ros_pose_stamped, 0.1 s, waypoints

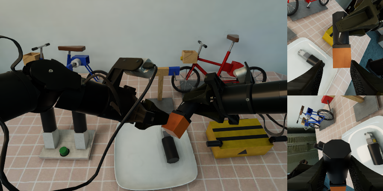R 303 -93 218, 42 72 -55, -12 -55 -82, 36. L 261 -3 228, 22 -77 -61, -71 -55 44, 45. Camera 15 16 541, 70 1 -72, 0 -100 -2
right_pose: {position: {x: 0.3031, y: -0.0931, z: 0.2183}, orientation: {x: -0.866, y: 0.154, z: -0.162, w: 0.447}}
right_gripper: {position: 0.0358}
left_pose: {position: {x: 0.2611, y: -0.0028, z: 0.2281}, orientation: {x: 0.841, y: -0.309, z: 0.262, w: 0.358}}
left_gripper: {position: 0.0449}

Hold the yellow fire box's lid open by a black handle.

right_pose: {position: {x: 0.3011, y: -0.1484, z: 0.1962}, orientation: {x: -0.870, y: 0.268, z: -0.128, w: 0.393}}
right_gripper: {position: 0.0000}
left_pose: {position: {x: 0.2647, y: -0.0294, z: 0.1900}, orientation: {x: 0.804, y: -0.445, z: 0.272, w: 0.285}}
left_gripper: {position: 0.0438}
